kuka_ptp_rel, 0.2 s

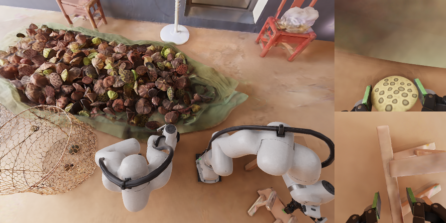R joints -95 7 -26 -137 -29 148 57, -304 -737 138, -33 5 -94, -45 87 20, 52. L joints 22 -38 -106 -159 -78 142 -49, 141 -3 18, -1 0 -100, 61 -80 -1, 78. Camera -195 33 1257, 46 -2 -89, 0 -100 2

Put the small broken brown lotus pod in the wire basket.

R: PTP_REL {A1 0.09, A2 -5.00, A3 0.47, A4 2.68, A5 6.26, A6 -7.76, A7 -4.18}
R: GRIP(51.7)
L: GRIP(38.0)
